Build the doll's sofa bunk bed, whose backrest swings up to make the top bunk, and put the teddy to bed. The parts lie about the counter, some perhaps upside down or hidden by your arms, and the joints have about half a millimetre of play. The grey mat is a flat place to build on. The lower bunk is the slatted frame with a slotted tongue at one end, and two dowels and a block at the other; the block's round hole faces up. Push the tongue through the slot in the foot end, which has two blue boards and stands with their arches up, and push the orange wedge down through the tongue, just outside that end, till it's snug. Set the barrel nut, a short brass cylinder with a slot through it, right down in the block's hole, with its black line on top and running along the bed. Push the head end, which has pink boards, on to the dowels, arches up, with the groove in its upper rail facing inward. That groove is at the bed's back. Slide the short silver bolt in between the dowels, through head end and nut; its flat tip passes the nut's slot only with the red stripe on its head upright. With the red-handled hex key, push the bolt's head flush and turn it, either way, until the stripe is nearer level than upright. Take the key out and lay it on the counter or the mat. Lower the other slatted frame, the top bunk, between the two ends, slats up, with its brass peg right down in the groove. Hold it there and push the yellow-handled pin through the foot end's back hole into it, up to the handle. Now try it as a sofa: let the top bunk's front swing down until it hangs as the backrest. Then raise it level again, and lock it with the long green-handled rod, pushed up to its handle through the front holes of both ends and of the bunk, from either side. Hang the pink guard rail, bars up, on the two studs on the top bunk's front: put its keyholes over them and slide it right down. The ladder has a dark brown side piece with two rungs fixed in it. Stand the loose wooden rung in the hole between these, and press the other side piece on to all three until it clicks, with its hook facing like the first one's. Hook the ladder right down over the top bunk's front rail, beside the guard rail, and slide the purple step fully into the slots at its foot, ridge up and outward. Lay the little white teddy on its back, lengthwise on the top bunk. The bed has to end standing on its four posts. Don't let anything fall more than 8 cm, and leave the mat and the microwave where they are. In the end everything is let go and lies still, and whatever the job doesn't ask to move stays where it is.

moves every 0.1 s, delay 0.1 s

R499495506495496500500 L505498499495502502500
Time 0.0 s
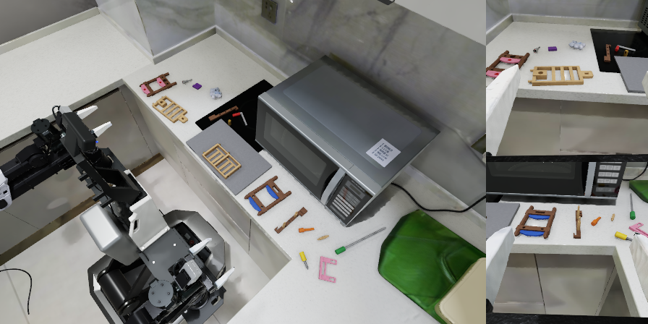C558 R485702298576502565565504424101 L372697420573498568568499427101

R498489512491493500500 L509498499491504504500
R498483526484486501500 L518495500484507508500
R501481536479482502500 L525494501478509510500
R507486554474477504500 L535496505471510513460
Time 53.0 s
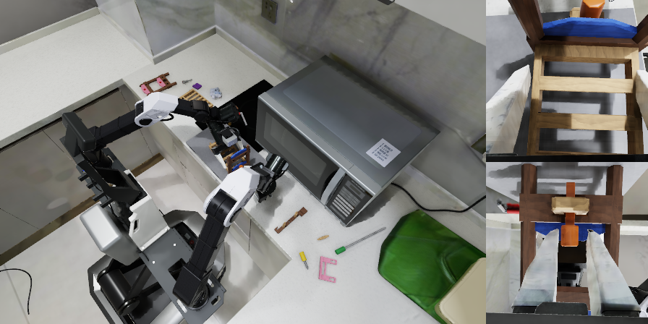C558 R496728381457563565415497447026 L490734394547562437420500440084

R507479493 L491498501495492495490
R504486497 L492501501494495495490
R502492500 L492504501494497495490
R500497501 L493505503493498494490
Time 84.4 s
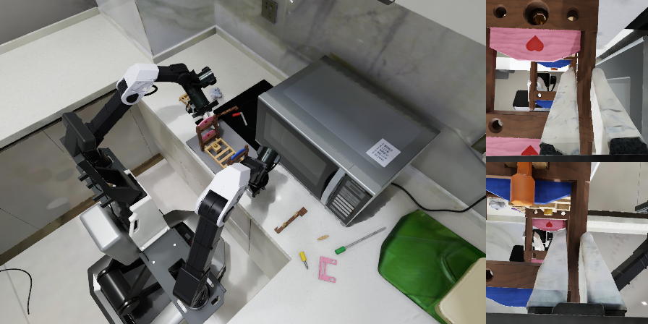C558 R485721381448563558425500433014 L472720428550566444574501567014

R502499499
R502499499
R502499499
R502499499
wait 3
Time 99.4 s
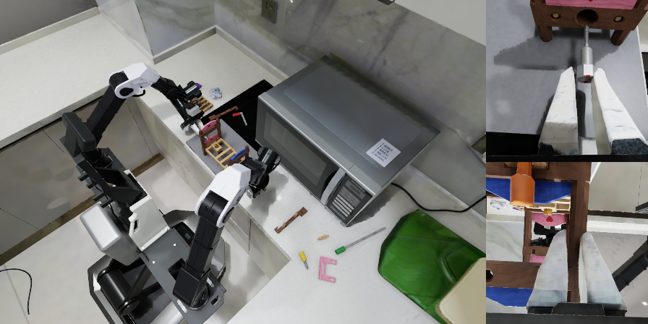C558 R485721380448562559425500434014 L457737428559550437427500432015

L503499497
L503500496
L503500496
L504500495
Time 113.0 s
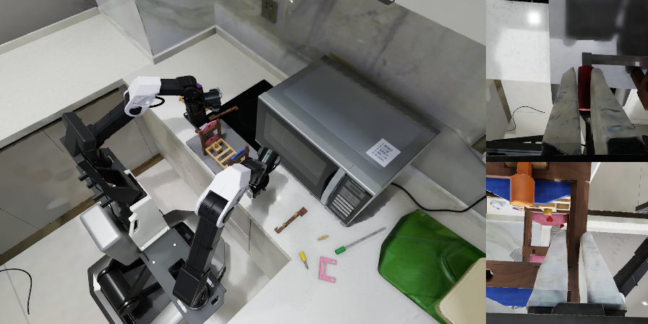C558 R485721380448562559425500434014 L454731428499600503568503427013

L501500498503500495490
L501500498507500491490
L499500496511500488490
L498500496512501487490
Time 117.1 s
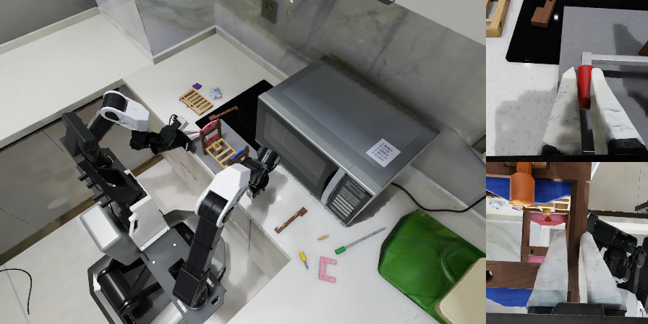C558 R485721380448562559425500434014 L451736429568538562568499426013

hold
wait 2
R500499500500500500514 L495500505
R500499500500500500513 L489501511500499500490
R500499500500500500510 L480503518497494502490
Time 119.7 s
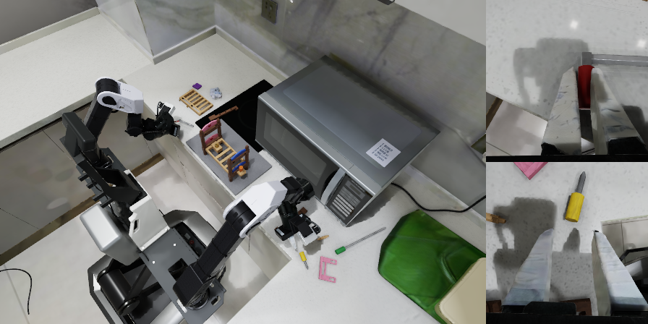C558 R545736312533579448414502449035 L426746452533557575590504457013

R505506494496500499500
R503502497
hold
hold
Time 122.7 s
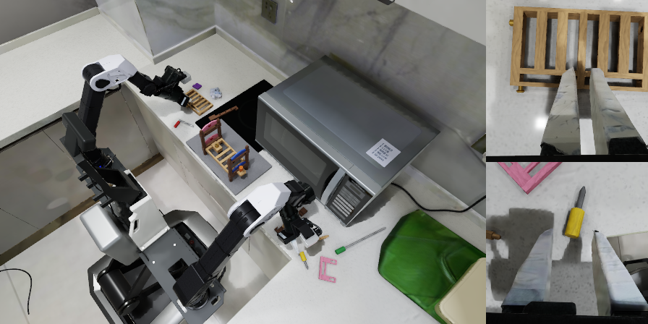C558 R547738310534575444414501449035 L438736478545575548572501431013

L499500503
hold
hold
L498500501
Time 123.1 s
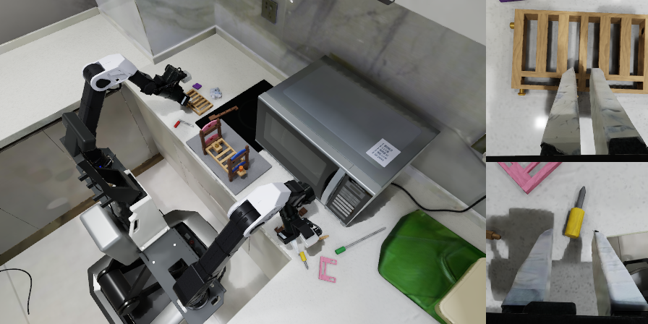C558 R547738310534575444414501449035 L438735479545576547572501430013

L498500501
hold
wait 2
L502505501
L504509502
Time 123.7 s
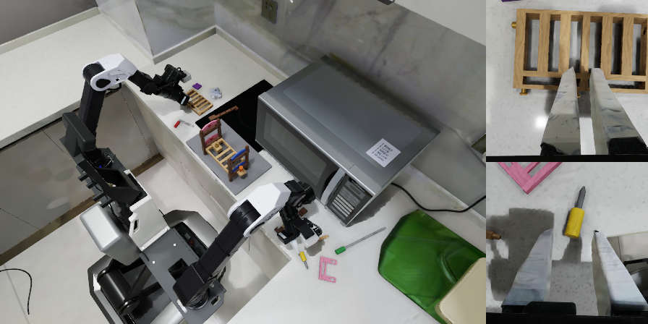C558 R547738310534575444414501449035 L438736479545576547572501430013

L505511502
L504507501
L504504501
L504505502
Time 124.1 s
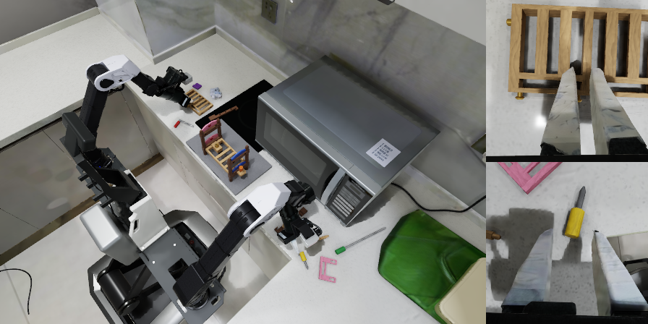C558 R547738310534575444414501449035 L439739480544577547572501430013

L504507502
L504508502
L504506501
L503503501
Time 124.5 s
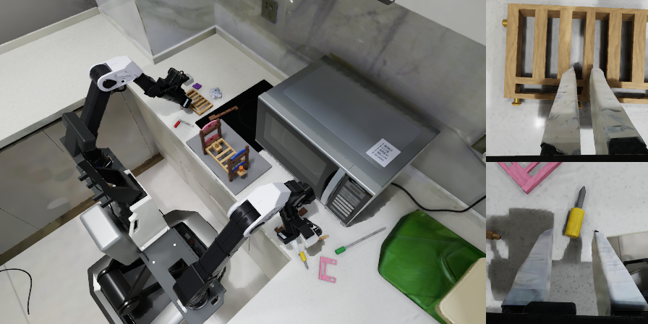C558 R547738310534575444414501449035 L440742481544577547572501430013

L503500500
L503499500
L502499500
hold
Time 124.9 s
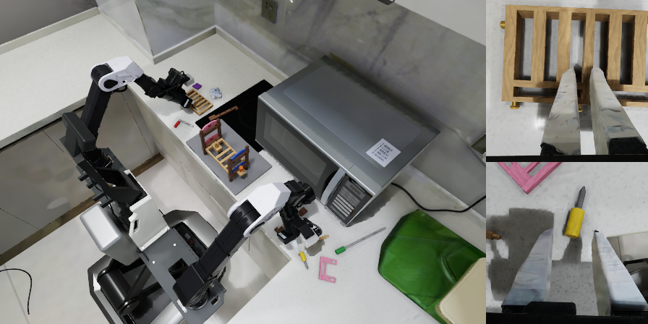C558 R547738310534575444414501449035 L440742481545576547572501430013

hold
hold
hold
hold
L501500500
L501501500
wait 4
R501507498501500501500 L502503502
R503513495502500501500 L503505504
R501513494 L503506504
R500512493 L503506504
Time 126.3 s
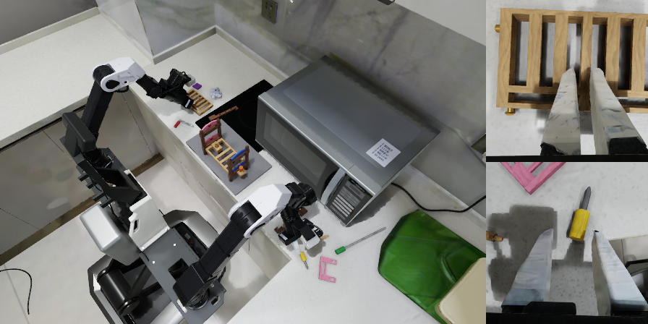C558 R548740309535576445414502448035 L441743481545576547572501430013

R501511494 L503505504
R501510494501500502500 L503505503
R500507495 L501504502
R501506496 L500502501
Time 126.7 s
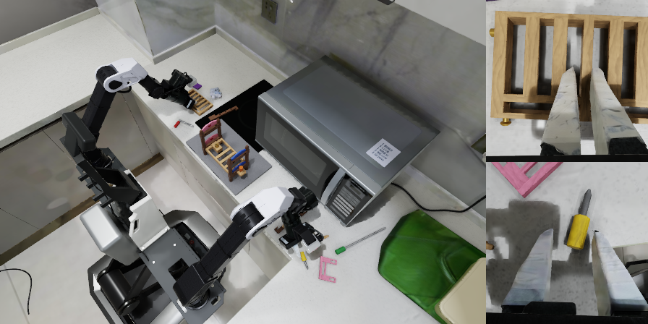C558 R548743308534577446415501448035 L442745482545576547572501430013

R501507496 L500500501
R501508495
R500508494
R500505496
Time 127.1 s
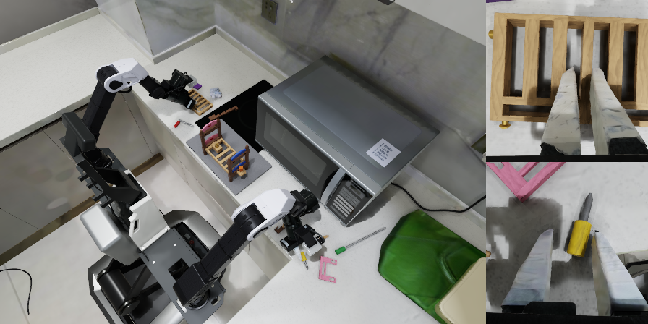C558 R549745306534577446415502448035 L443745483545576547572501430013

R499503498
R499502499499500500465 L500500500500500500487
R499502499499500500465 L500500500500500500487
R498502500500500501479 L500501500500500500494
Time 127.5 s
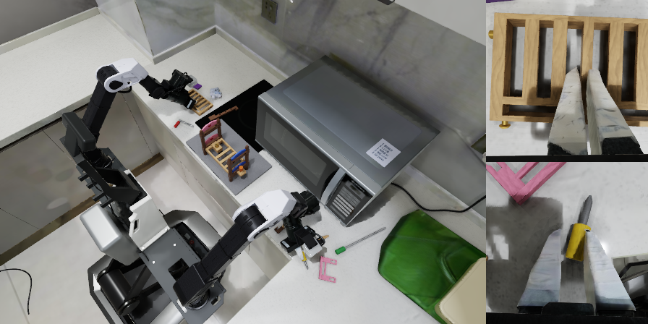C558 R550745306534577446414502448018 L443745483545576547572501430008

R498503500500500501486 L500500500500500500494
R499502499500500501486 L500500500500500500493
R498502499500500501486
R498502500
R499502500
R499502500
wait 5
R500491501 L499490500
R500481501 L499479500
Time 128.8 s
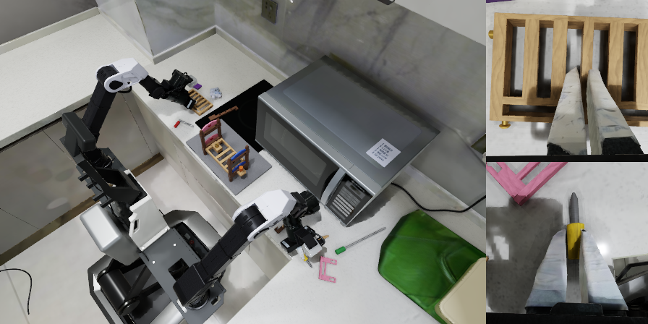C558 R549745306534577446414501448015 L443745483545576547572501430008

R498472509503492502490 L504467491
R498466517506485503490 L510459483
R494464526509476504490 L515454468502501498493
R491467530511471506490 L519452457502502499493
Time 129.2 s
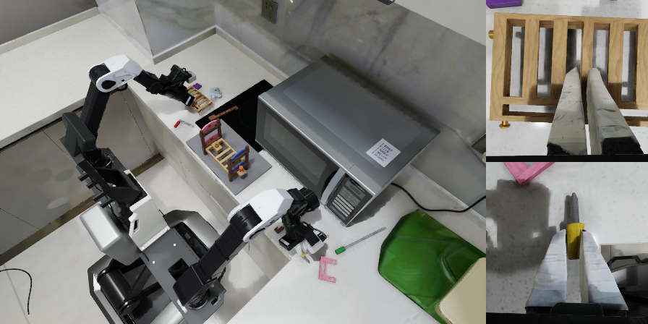C558 R546739310533584456427493432015 L444733477543577547573501431008

R488469531511468505490 L524448453503502499493
R488470529511467503490 L528446454503502499493
R487472529511466500490 L530446455503503498493
R488473528511465498490 L531445456503503498493
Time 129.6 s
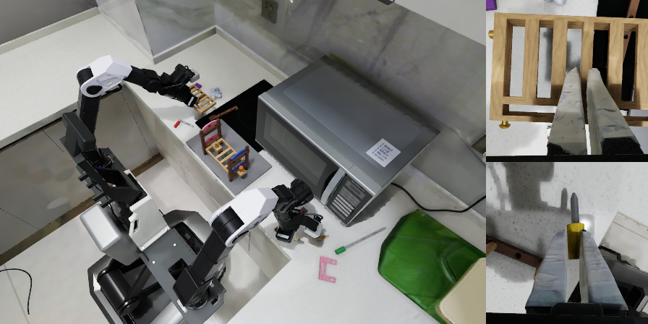C558 R541734321535592481461496408015 L451718461543577548572503431008

R487474527510465496490 L530447455503502498493
R487475527510466495490 L530448453503502497493
R487477526510466492490 L529452449503503497493
R488478526509466490490 L528455447503503496493
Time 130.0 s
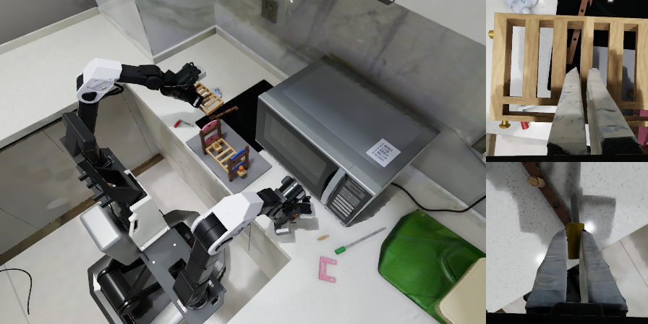C558 R535730332537592512512508401015 L460700444544575550572505430008

R487479525508466488490 L528466442503504496493
R488479526509466487490 L529475438504504495493
R488480524509467485490 L530494436504504495493
R489480523509469484490 L531510437503504495493
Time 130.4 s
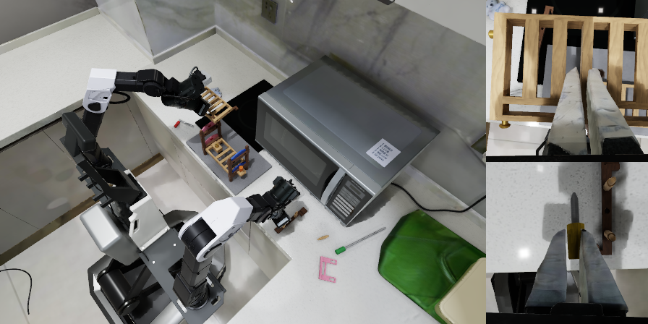C558 R530726342534585540560513421015 L470688423549569552570504429008

R488481523508469482490 L525525447502504497493
R489481524508470480490 L521530457502504497493
R488483524509471479490 L514525470502502498493
R488485523509471479490 L507522480
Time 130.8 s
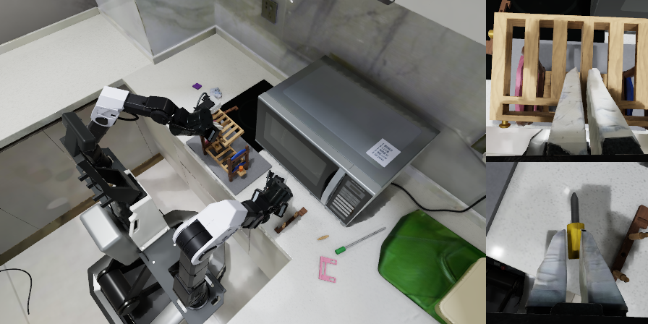C558 R525721352529572563590501457015 L479695403556565552567501426008

R488486522508472478490 L503514490
R489486522509473477490 L501505497
R489489522509474476490
R489491522509476475490
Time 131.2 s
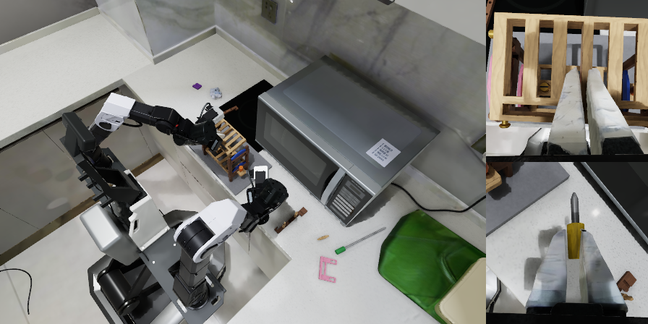C558 R520717362518557580597474496015 L481700400555565552567502426008

R489493522510477474490
R488494522511477474490
R489497521510478474490
R489499521510480475490
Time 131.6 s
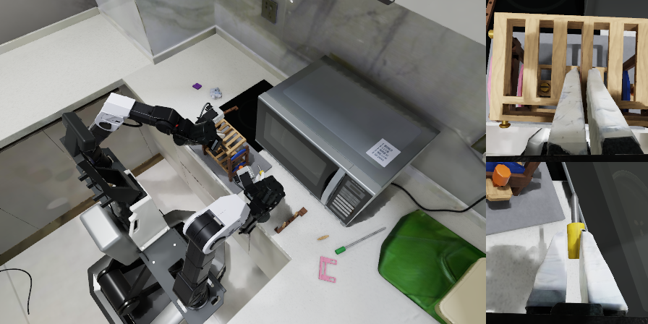C558 R514714371504538592573436524015 L481700400555565553567503426008

R491499520509483479490
R493500517508486482490
R495499515506492488490
R497497513504497492490
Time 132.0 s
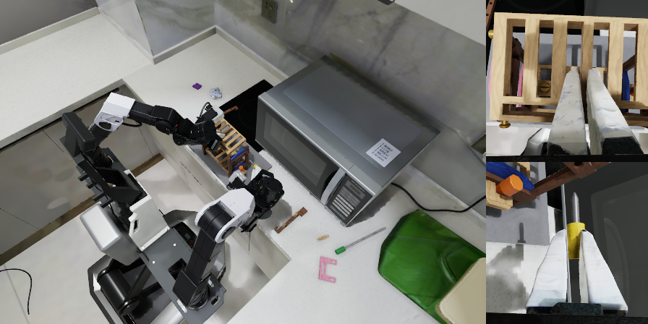C558 R510714376493531595552420530015 L481700400555565553567502426008

R498495510502499495490
R500493507502500496490
R502492505502501497490
R502493503502501498490
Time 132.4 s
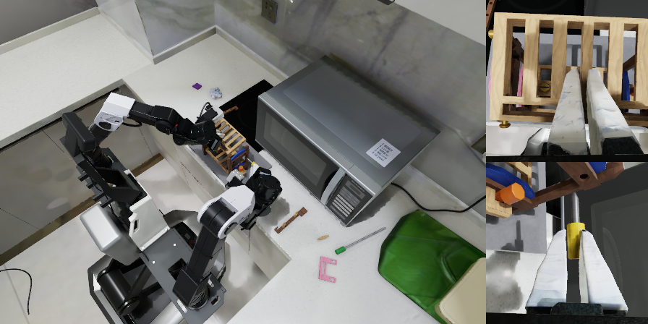C558 R508715379491529595548417530015 L481700400555565553567502426008

R503492503502501498490
R503493503501501498490
R503493502
R503492502502501497490
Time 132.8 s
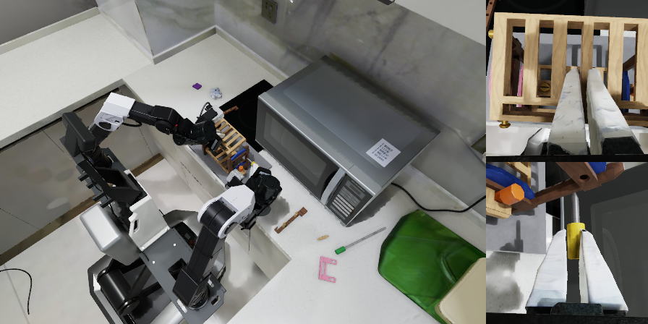C558 R508715379491529595547417530015 L481700400555565553567502426008

R502493502
R501495501
R501496501
R501497501
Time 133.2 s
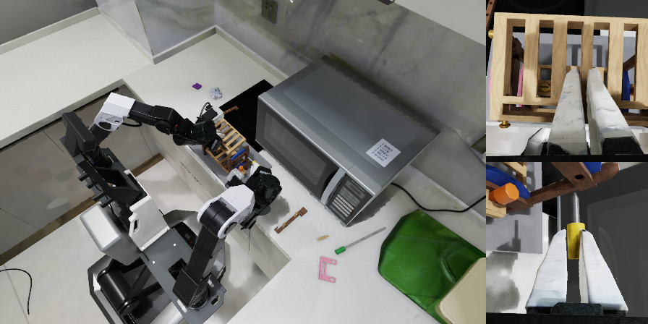C558 R509714380492529595546416529015 L481700400555565553567502426008

hold
hold
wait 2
L499500501500501499493
L499500502
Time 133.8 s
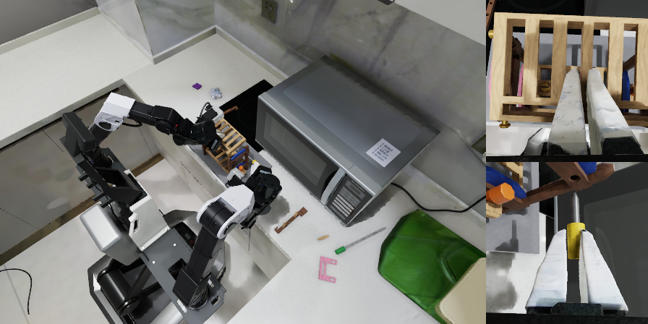C558 R509713380492528596546416528015 L481700400556565552567502426008

L498502502
L500503501
L500505501
L500504501
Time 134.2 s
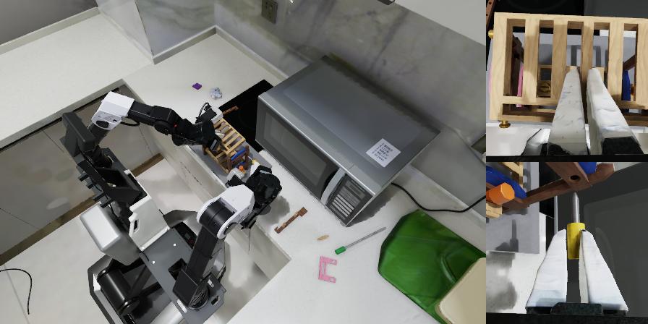C558 R509713380492528596546416528015 L480700400556564552567501426008

L500506500
L500507500
L500506500
L500506500
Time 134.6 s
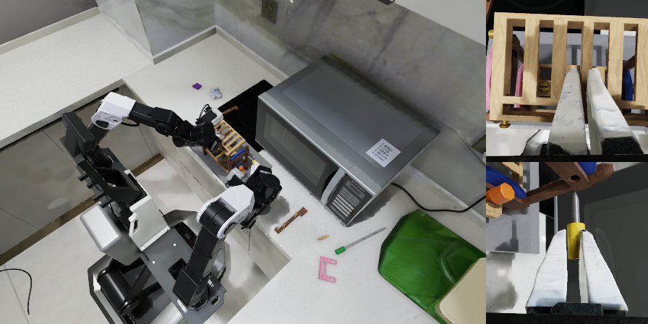C558 R509713380492528596546416528015 L480702400556564552567502426008

L501506500
L500506500
L500506500
L500507500
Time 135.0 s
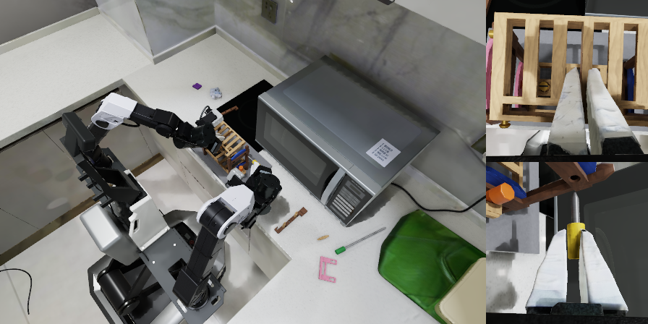C558 R509713380492528596546416528015 L480705400556564552567502426008

L500506500
L500506500
L501507499
L500506499
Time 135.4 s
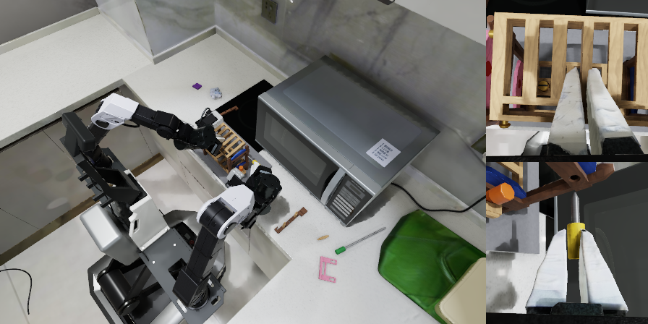C558 R509713380492528596546416528015 L480706401556564552567502426008

L500507500
L500508500
L501508500
L500506500
